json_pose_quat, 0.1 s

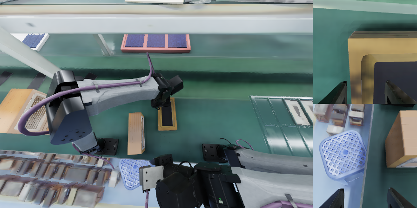R -64 28 136, -9 65 -76, 99 13 0, 40. L 248 6 63, 12 0 -99, 7 -100 1, 35. Camera 57 9 568, 35 4 -94, 5 -100 -2
{"right": {"position": [-0.064, 0.028, 0.136], "rotation": [0.264, -0.618, -0.704, -0.230], "gripper": 0.040}, "left": {"position": [0.248, 0.006, 0.063], "rotation": [0.004, 0.997, 0.034, 0.063], "gripper": 0.035}}

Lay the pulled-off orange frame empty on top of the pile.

{"right": {"position": [-0.064, 0.027, 0.136], "rotation": [0.263, -0.618, -0.705, -0.229]}, "left": {"position": [0.248, 0.016, 0.090], "rotation": [-0.001, 0.998, 0.034, 0.060], "gripper": 0.036}}
